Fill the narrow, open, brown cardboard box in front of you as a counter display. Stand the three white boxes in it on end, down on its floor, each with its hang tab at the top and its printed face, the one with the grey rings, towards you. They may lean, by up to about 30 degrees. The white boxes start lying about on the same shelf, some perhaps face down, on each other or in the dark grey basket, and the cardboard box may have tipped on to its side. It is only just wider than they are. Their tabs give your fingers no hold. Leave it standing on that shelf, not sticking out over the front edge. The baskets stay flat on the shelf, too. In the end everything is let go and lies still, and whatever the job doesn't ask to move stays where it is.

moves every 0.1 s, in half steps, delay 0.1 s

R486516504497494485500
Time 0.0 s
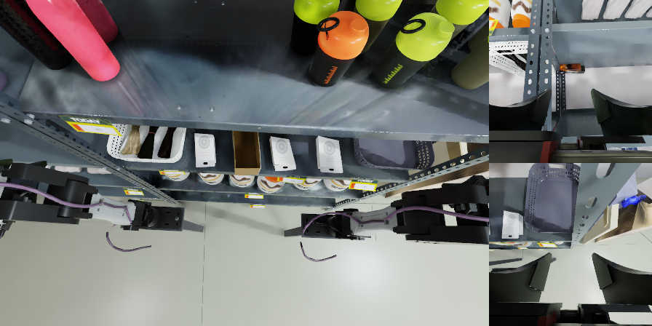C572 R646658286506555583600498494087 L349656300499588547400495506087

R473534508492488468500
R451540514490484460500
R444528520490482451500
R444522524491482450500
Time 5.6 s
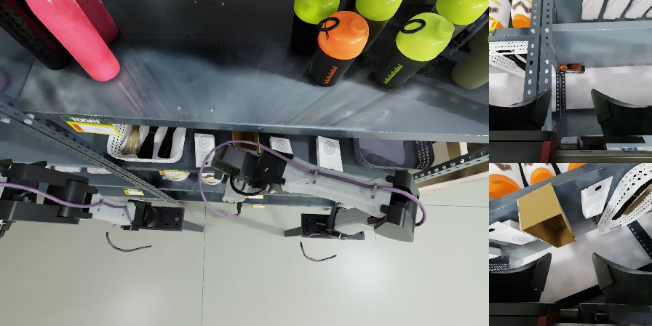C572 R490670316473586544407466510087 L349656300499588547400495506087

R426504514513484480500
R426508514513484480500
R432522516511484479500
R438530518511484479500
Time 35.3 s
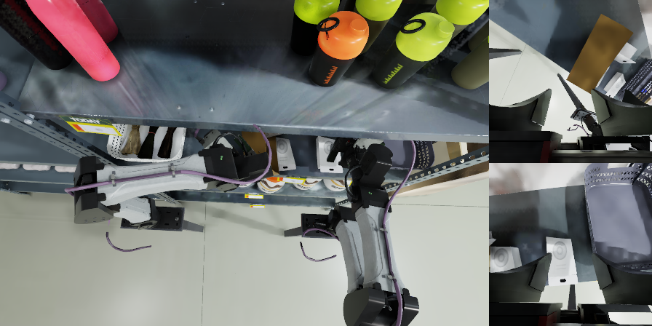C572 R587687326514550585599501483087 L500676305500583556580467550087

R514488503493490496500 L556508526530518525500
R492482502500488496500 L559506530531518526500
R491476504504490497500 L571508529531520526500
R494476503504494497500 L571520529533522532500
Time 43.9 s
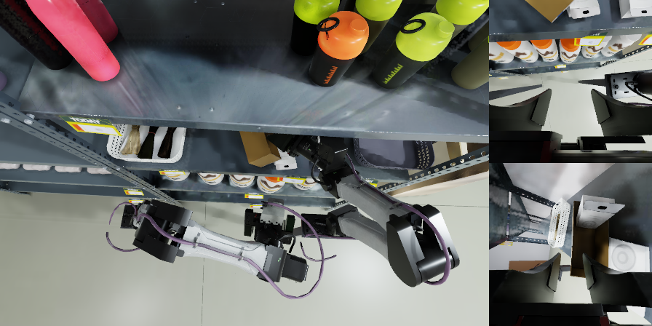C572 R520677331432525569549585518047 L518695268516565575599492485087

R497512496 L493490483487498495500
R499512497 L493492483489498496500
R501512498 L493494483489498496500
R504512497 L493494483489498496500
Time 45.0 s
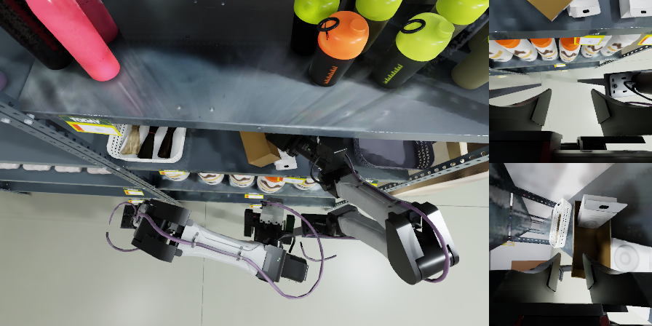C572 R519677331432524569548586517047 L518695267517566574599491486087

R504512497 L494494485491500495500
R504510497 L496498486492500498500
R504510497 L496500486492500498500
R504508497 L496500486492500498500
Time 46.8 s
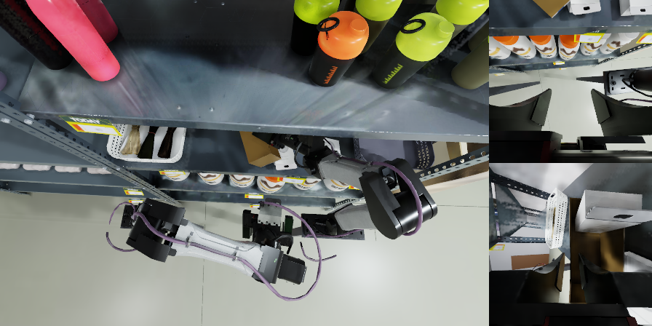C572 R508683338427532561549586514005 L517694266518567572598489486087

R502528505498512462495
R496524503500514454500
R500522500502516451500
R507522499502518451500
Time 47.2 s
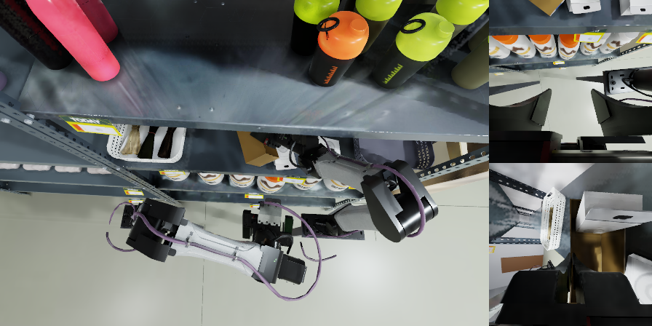C572 R504683338433539563560579516003 L517694266518568572598489486087

R510520499502520451498
R513520500503522452498
R518518501503522452498
R520518502502522454498
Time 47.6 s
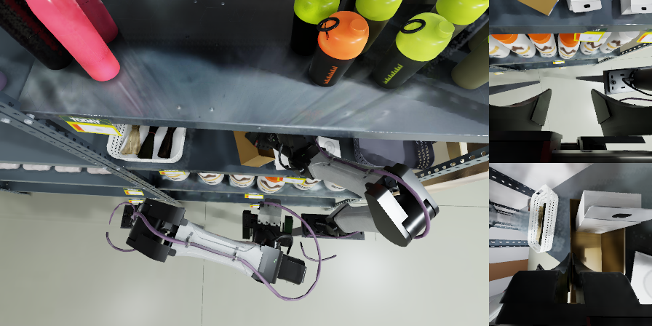C572 R500684337443547568573567515003 L517694265518568571598489486087

R520516502503522452498
R518516505503522452498
R516516509505520453498
R514516512505520453498
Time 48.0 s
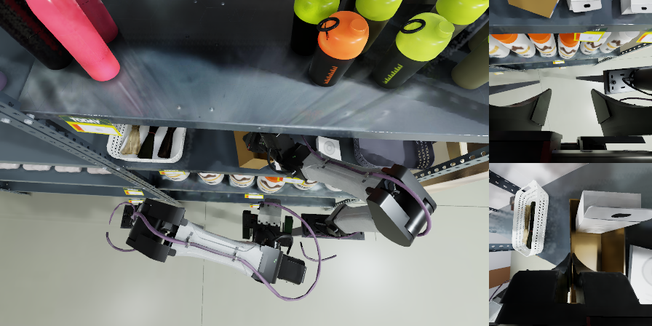C572 R498686335456555571584552511003 L517694265518568571598489486087

R516514513507520454498
R516514513505520453498
R517514514505520453498
R517514514505518453498
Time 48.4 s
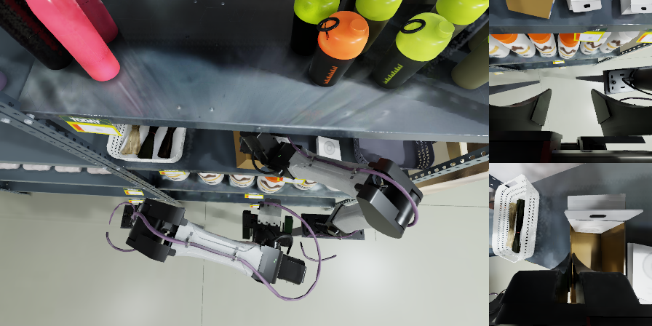C572 R495688335470560574592537508003 L517694265518568571598489486087

R517514511505518453498
R517512511505516453498
R514512512506514455498
R515508510506512460498
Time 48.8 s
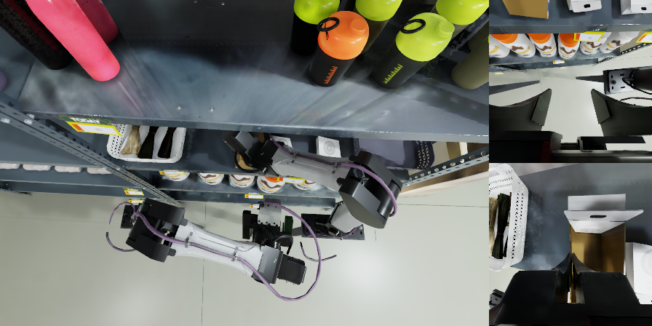C572 R492691336483563576598521505003 L517694265518568571598489486087

R515506510506512464498
R520502509505510471498
R519500511504508475498
R518498510505508478498
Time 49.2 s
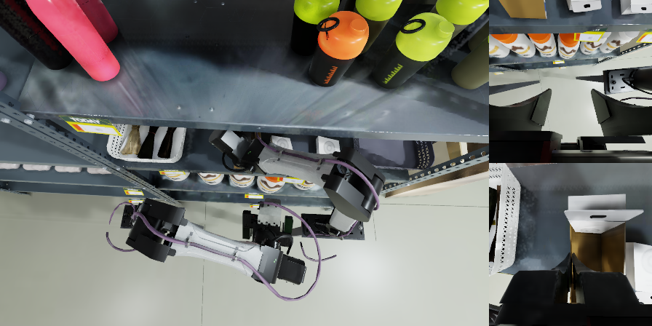C572 R490692336490564576599512503003 L517694265518568571598489486087

R516498509504508480498
R514498508504506480498
R511500508505506478498
R511498508504506480498
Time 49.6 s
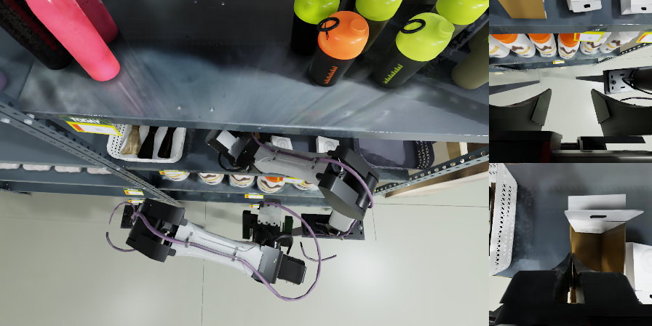C572 R489693337493564577600508503003 L517694265518568571598489486087

R514496508504506484498
R518494505503504486498
R519492506502504488498
R519492506502504488498
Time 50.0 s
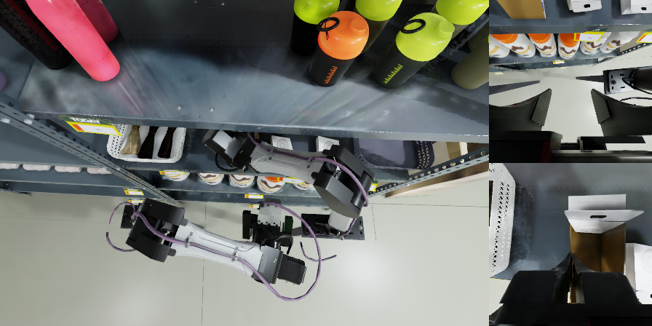C572 R489694337494564577600506503003 L517694265518568571598489486087

R519492506502504488498
R519492506502504488498
R518492505502504488498
R517492507504504489498
R514494508505504491498
R512496507505504491498
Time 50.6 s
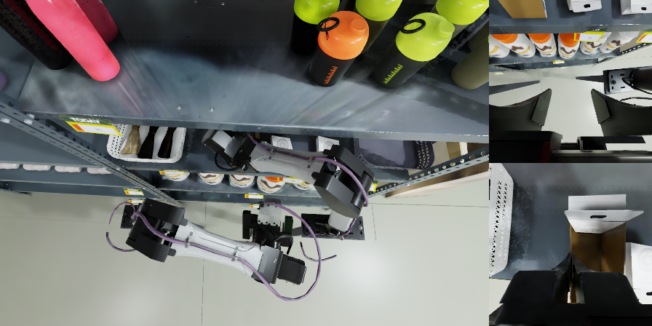C572 R489693337496564577600504502003 L517694265518568571598489486087

R512496507504504493498
R511496506504504493498
R511494506504504493498
R510494507504504493498
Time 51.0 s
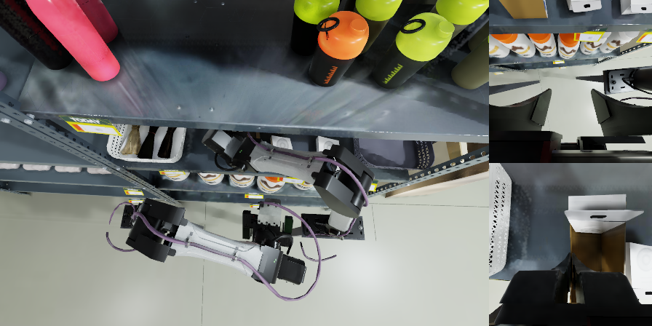C572 R490694337497564577600503502003 L517694265518568571598489486087

R508494507504502493498
R508494507506502494498
R508494507505504496498
R508494507505504496498
R508494507505504496498
R508494507506502494498
R508494507505502496498
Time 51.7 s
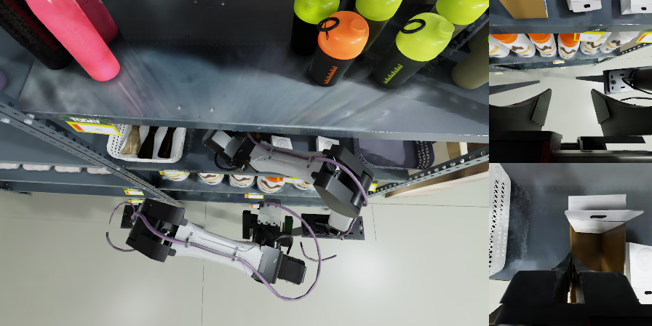C572 R490694337497564577600502502003 L517694265518568571598489486087

R508494507505502496498
R506496506
R506496506
R504500502502502496498
R502506501499500497498
R502508501
R502508501
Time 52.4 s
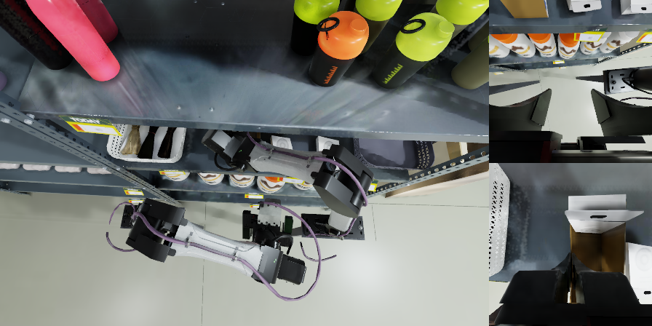C572 R490694337498564577600502501003 L517694265518568571598489486087

R502508501499500497540
R502508501499500497540
R502508501499500497533
R502508501499500497506
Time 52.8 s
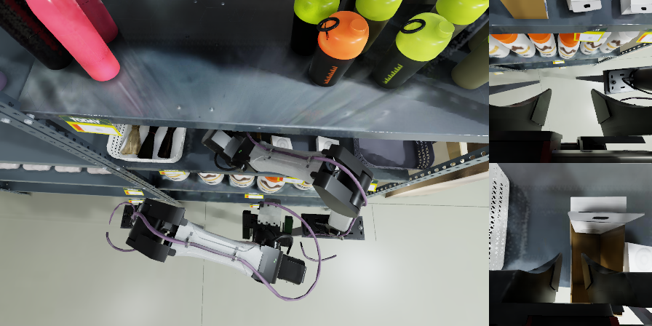C572 R490694337498564577600501501043 L517694265518568571598489486087

R500508500
R500508500
R501510498
R503512499
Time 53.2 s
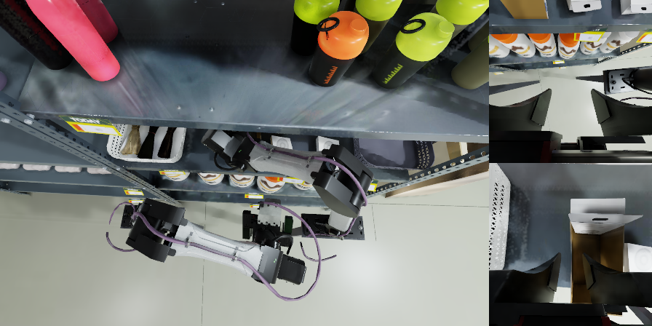C572 R490693337498563578600502501046 L517694265518568571598489486087

R502512496
R502512496
R503498481498496499500
R503482465501492503500
R506464444502486505500
R510444428503484511500
R510444444505488512500
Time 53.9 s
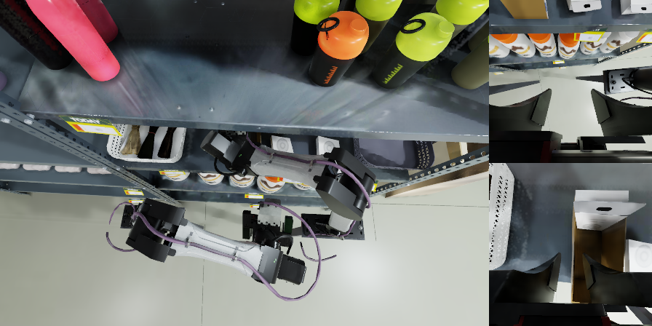C572 R489690331493562578600503506046 L517694265518568571598489486087

R512442445504488514500
R515450442504488514500
R516462445502490513500
R521462448496498520500
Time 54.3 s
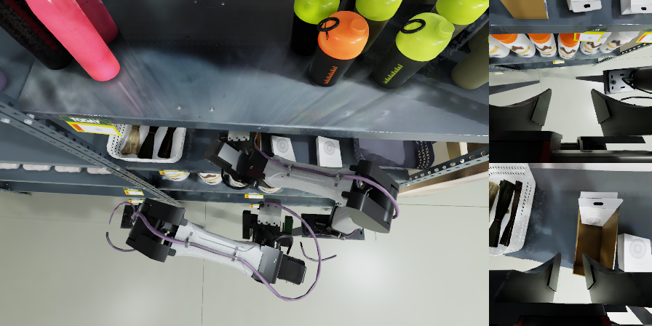C572 R489680323482558579598511514046 L517694265518568571598489486087

R531468455490506527500
R554482463484518530500
R567492468481526531500
R582500474479530530500
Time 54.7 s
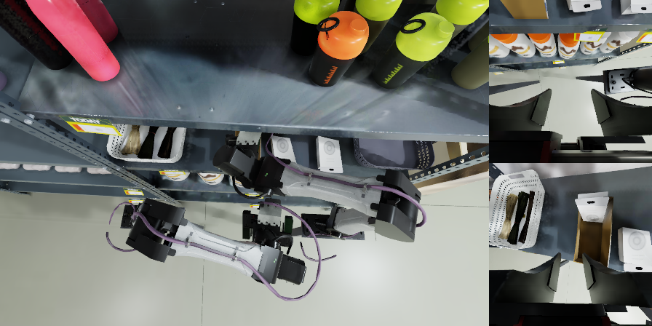C572 R493673319479556580596526507046 L517694265518568571598489486087

R596506479481532526500
R581512485484524516500
R582516492491522513500
R588522498495520509500
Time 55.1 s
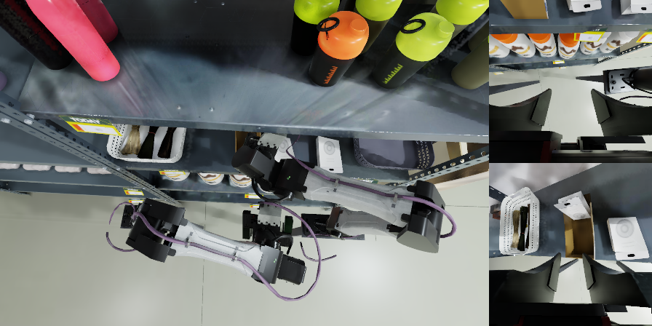C572 R503671318482557580592538493046 L517694265518568571598489486087

R602526501499522506500
R599524515507522508500
R591528525511520508500
R568526526512514507500
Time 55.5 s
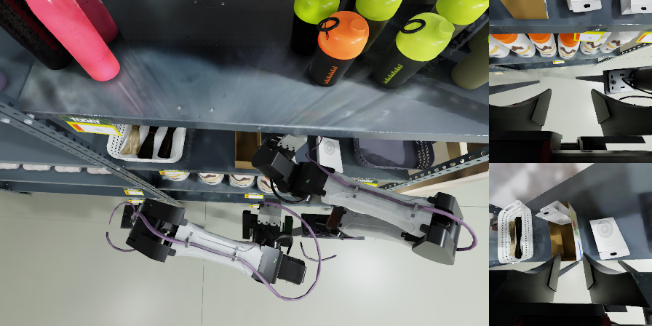C572 R518676320490556583589541483046 L517694265518568571598489486087

R558526532512506502500
R555524537512500500500
R555528537510498499500
R553526533508490493500
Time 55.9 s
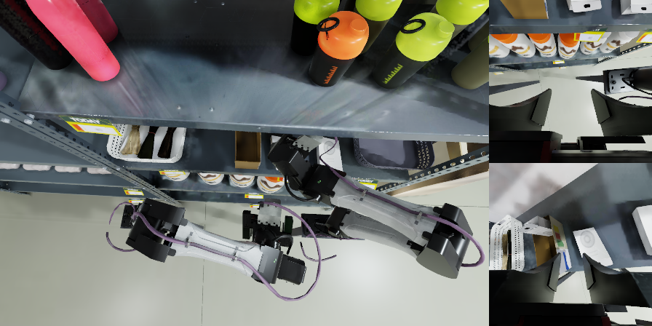C572 R531681326499552585589540477046 L517694265518568571598489486087

R550522534509484491500 L501500503502502501500
R556520535508484489500
R559518530508480486540 L512494529505500503500
R557512524507476483540 L524486556510496503500
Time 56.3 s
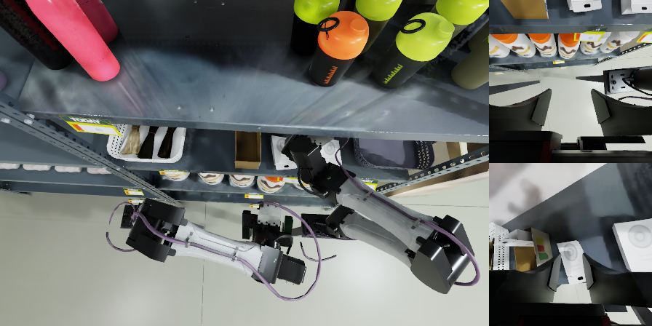C572 R543685332504551586591533477062 L517694265518568571598489486087

R557510520505474482525 L535482578513494505500
R534506512505474487500 L538480573512494502500
R535506503503474486500 L540486577515494501500
R543508496501472485500 L540498577516496504500
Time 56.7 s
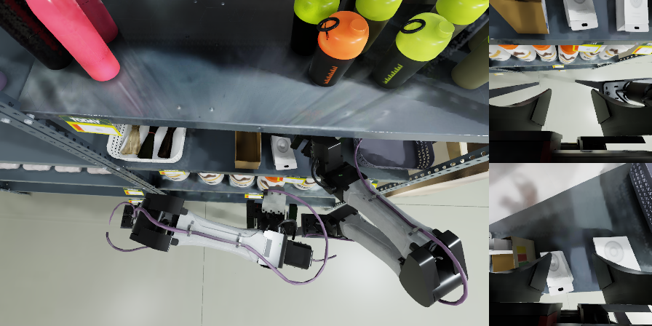C572 R554687335505551586595525480087 L521690275515567573599488490087

R562508495501474482500 L547500589516492504500
R538506493500476487500 L540504572514494503500
R531514480495472484500 L540504574514494503500
R535520469489472483500 L538504577514494503500
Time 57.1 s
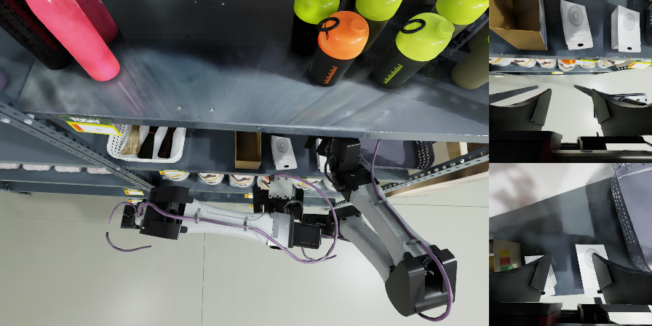C572 R565686336506550586597517483087 L525688285512564576599489494087

R560526460486476479500 L543502592514492503500
R564524457488480480500 L540506606516488504500
R557518458489480483500 L537508607516488504500
R552512460492482485500 L538512602516490504500
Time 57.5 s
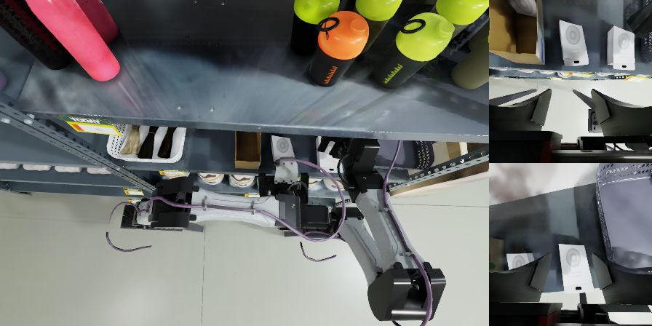C572 R580686332512552585598507482087 L530687298507562578599488500087

R540508465493484487500 L532518597515490506500
R523504469496482491500 L526522590513490505500
R511502476498482492500 L521526578511492504500
R507496483501484494500 L517526566511492506500
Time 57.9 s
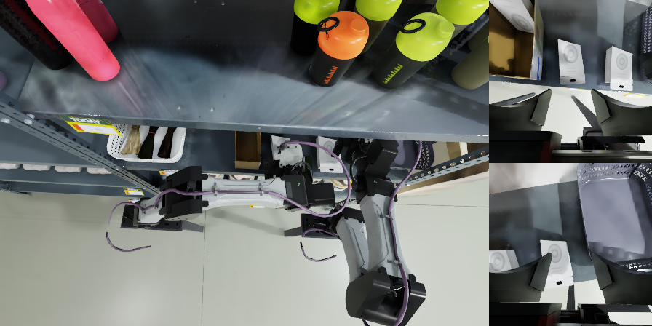C572 R589686327517554582598499481087 L532688310503560580599489505087

R497496489502484496500 L518522551510494503500
R489496494503486499500 L517522544510496503500
R483496498504486502500 L510526540509496505500
R484494500504486502500 L510528540509496505500
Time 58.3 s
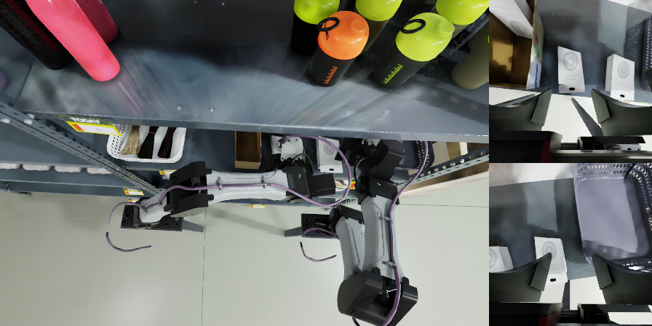C572 R591687326516555582598497482087 L533689314501559581599489507087

R484494500505488503500 L508530541508494507500
R486492501505490503500 L508530541509494505500
R486492501505490503500 L509528539509494505500
R486492501505490503500 L509526539509494505500
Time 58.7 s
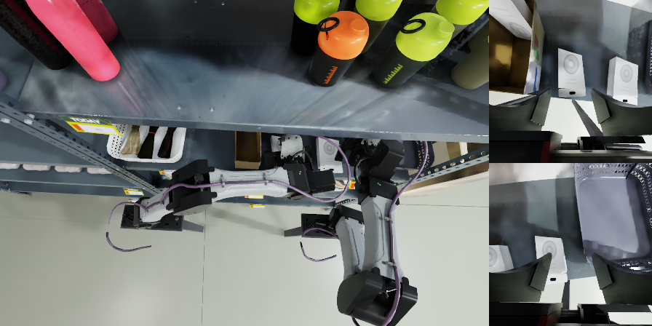C572 R591687326516555582599497483087 L533691317499559581599490509087

R486492501505490503500 L509524534507496504500
R486492501505490503500 L509522530507496504500
R486492501505490503500 L508518527507498504500
R487494502504492502500 L507518524507498504500
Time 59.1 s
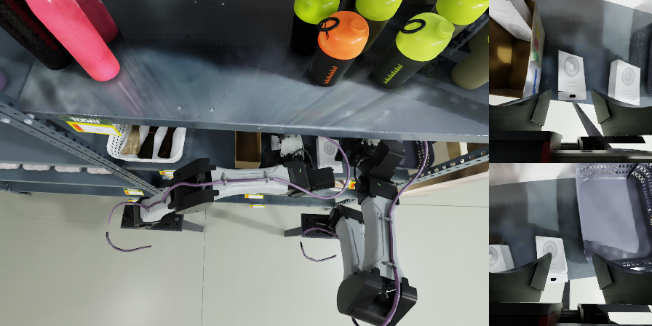C572 R590686326514554583599498485087 L533691318498559581599490510087

R491498500502494501500 L508518523507498504500
R494500499 L507520524507498504500
R496500500 L507520524507498504500
L507520524507498504500
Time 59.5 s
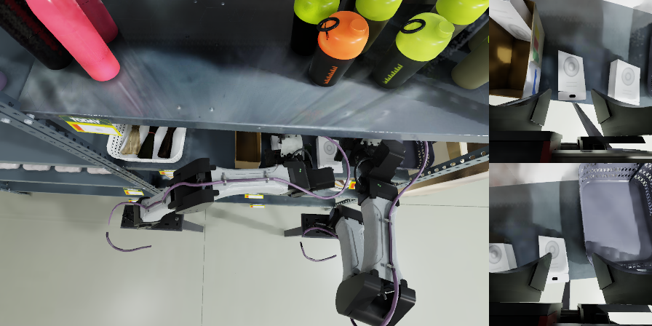C572 R589686326512554583599498486087 L533691318498558581599490509087

L505520523507496504500
L505520523507496504500
L505516521507498504500
L507510517506498501500
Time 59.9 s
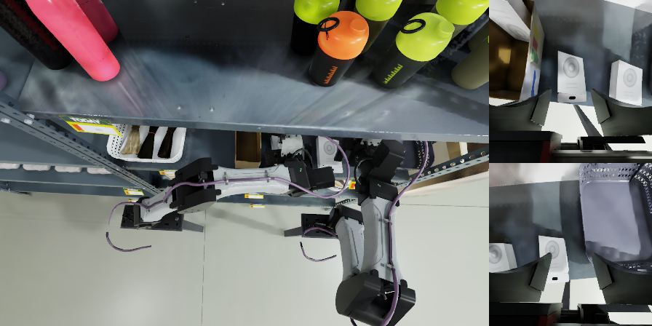C572 R589686326512554583599498487087 L533693319497558582599491510087

L506508515
L504508514
L504508514
L504508514
L504508514
L504508514
L504508514
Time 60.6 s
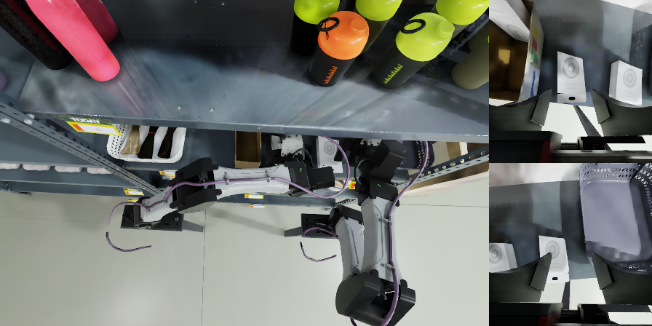C572 R589686326512554584599498487087 L533693320497557582599491510087

L504508514
L503506511
L502502505
L504498502
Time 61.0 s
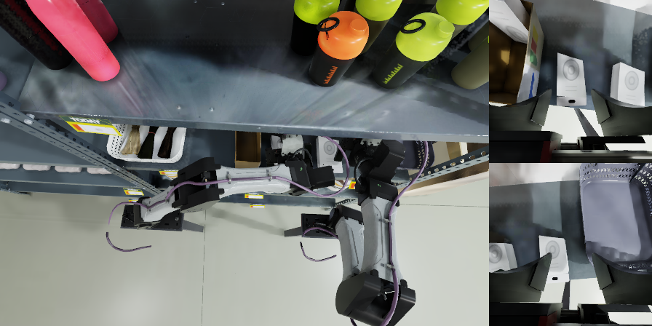C572 R589686326512554584599498487087 L533694321496556583599492510087

hold
hold
hold
hold
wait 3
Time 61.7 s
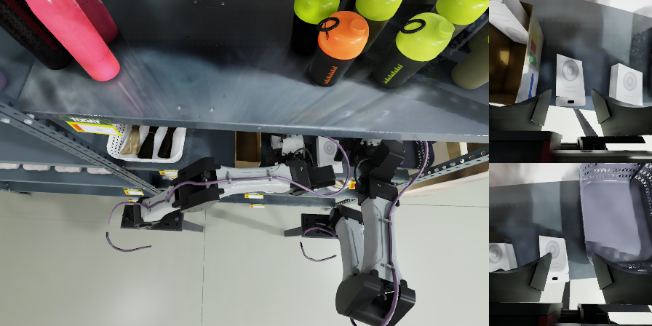C572 R589686326512554584599498487087 L534694321496556583599491510087

hold
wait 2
L494524499498496508500
L488546498496492516500
L486562497496492520500
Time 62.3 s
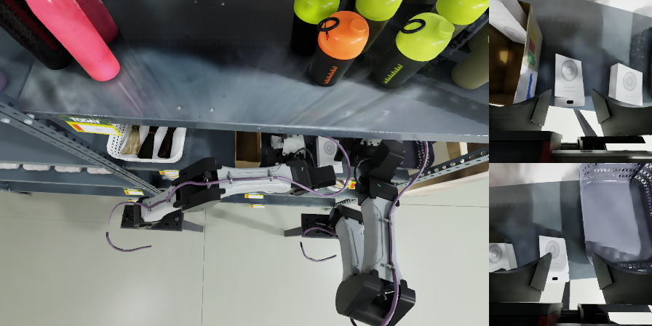C572 R589686326512554584599498487087 L536696322496556583599491511087

L478568495495490522500
L478554495495492518500
L484542496495494513500
L482520495497496510500
